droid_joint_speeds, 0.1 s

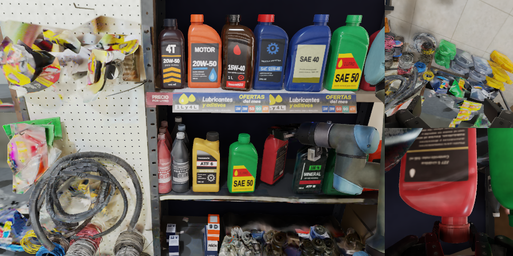R joints 57 -62 127 -225 -40 -16, 654 -500 229, 92 31 -23, -32 95 -1, 41. L joints 73 -127 112 -104 -83 -14, 375 536 426, 48 -1 -88, 1 100 -1, 88. Camera -100 78 614, 87 -30 -39, -33 -95 0

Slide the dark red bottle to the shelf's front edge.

[-0.15, -0.09, 0.05, 0.39, 0.39, -0.39, 0.99, 0.00, 0.00, 0.00, 0.00, 0.00, 0.00, 0.00]
